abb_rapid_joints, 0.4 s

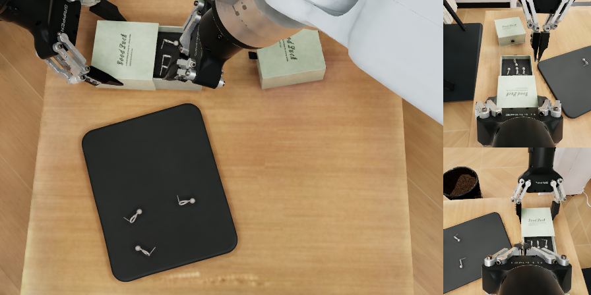R joints 47 80 -99 69 84 -23 -44, 571 102 533, 2 49 -87, 100 -4 0, 5. L joints -30 -51 79 -55 -49 4 73, 614 172 491, -1 -57 -82, -100 2 0, 78. Camera 303 2 1160, 28 6 -96, 6 -100 -4
T_ROB_R: MoveAbsJ [46.7,79.9,-99.4,69.1,83.6,-23.0,-43.9], vmax, fine, tool0;
T_ROB_R: g_MoveTo 4.6;
T_ROB_L: MoveAbsJ [-29.6,-51.2,79.2,-54.8,-49.4,4.0,72.6], vmax, fine, tool0;
T_ROB_L: g_MoveTo 78.1;

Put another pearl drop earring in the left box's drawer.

T_ROB_R: MoveAbsJ [44.2,80.7,-100.0,63.5,82.0,-20.9,-46.8], vmax, fine, tool0;
T_ROB_R: g_MoveTo 0.0;
T_ROB_L: g_MoveTo 71.4;
